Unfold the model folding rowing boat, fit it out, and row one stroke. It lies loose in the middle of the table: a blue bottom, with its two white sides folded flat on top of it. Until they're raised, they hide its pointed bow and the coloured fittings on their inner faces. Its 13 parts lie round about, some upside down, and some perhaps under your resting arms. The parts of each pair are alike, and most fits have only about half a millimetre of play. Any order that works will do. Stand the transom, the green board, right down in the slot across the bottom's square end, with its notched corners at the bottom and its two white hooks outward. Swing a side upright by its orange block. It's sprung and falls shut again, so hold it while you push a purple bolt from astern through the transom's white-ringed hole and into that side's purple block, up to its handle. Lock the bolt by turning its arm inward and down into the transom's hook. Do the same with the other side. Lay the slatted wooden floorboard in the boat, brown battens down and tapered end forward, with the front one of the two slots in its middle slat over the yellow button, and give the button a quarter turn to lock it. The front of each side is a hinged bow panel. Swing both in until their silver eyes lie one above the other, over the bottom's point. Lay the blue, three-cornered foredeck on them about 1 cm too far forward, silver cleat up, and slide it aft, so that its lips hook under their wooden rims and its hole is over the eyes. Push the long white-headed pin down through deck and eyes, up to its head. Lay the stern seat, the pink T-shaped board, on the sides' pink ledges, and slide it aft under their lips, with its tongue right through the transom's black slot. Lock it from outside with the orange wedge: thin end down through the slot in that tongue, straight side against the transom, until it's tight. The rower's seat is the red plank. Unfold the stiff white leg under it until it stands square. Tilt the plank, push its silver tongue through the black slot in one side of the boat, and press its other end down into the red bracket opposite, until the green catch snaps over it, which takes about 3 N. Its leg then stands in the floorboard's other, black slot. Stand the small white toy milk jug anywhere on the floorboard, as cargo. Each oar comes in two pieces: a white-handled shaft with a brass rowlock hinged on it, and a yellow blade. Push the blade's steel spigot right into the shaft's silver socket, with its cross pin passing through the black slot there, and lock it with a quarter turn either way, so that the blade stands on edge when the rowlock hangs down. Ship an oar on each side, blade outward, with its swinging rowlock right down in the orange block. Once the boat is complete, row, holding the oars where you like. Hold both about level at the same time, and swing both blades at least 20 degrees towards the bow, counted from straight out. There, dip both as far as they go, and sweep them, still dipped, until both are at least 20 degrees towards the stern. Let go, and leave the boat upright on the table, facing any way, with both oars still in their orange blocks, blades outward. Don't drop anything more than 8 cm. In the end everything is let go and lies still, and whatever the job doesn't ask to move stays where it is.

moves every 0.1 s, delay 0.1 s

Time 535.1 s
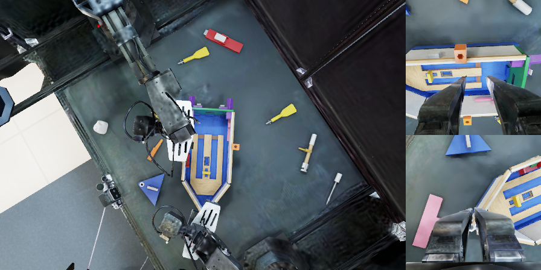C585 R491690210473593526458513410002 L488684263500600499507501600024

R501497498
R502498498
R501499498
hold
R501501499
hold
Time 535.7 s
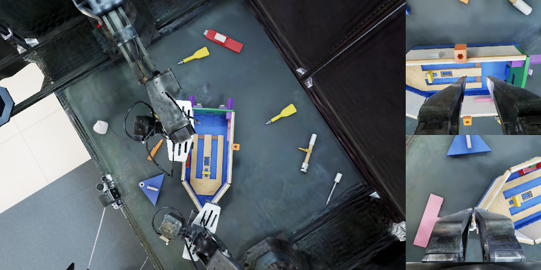C585 R491690210473593526458513410002 L488684263500600499507501600024

hold
R493504503498499497522 L494492510
R485507507497498495522 L487482521
R483509507496498495513 L487478524
R477511510495497494500 L487477524
R470513513494496492500 L486479524
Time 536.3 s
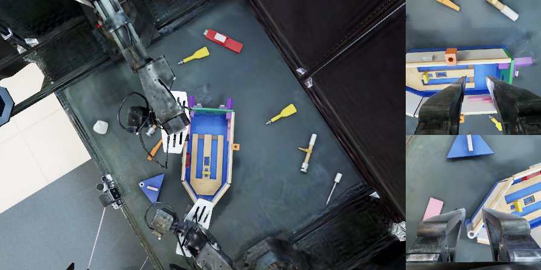C585 R485692212477595522460511409023 L484679270500600499507501600024

R468514514494496492500 L486480523
R467515514494496491500 L489484518
R465515514493496491500 L491489515
R466514513493496492500 L493492512
R470512512494496493500 L495495507
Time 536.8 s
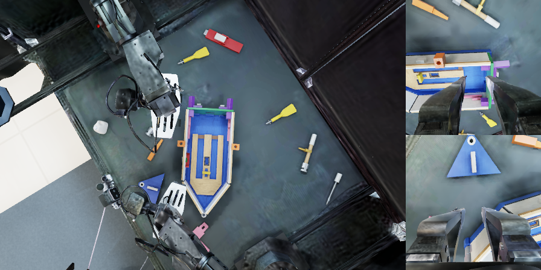C585 R471698218489599511466507406023 L480672277501600499507501600024

R474510511495497494500 L497497504
R478508509496497494500 L498499502
R481505507496497496500 L498500501
R485503506497497497500
R489503504498498498500
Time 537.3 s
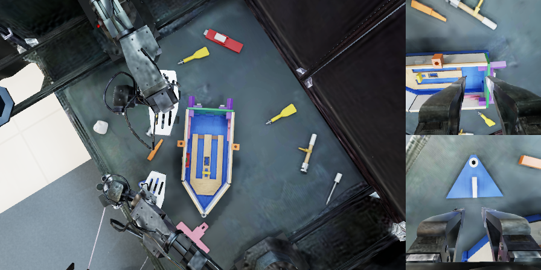C585 R462702222497600504470503405023 L480672278501600499507501600024

R491502504498498498500
R491501503
R491501502498498498500
R492501502
R492501502
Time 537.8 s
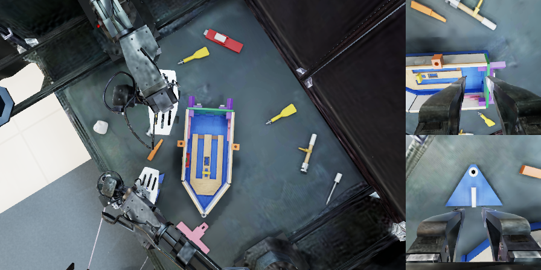C585 R459704224500600502471502404023 L480672278500600499507501600024

R494500502499499499500
R496499501
R497498500
R498498500
R498498500
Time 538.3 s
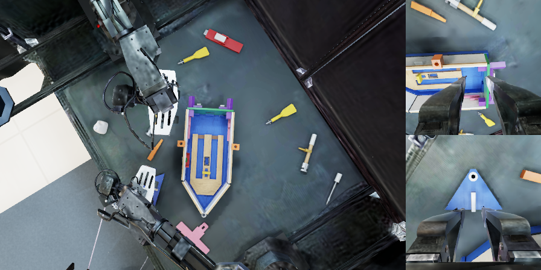C585 R458704224501600501472501404023 L480672278500600499507501600024

R499498500
R499498500
hold
hold
R499506501
R499511500
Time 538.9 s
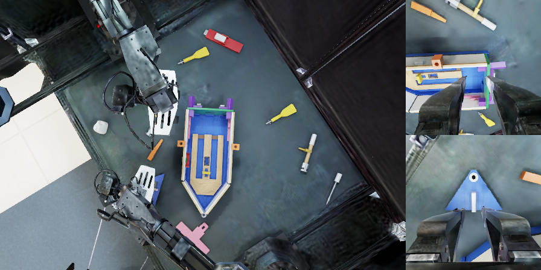C585 R457704224501600501472501404023 L480672278500600499507501600024

R499515500
R501513499
R503513498
R504513498
R504514498
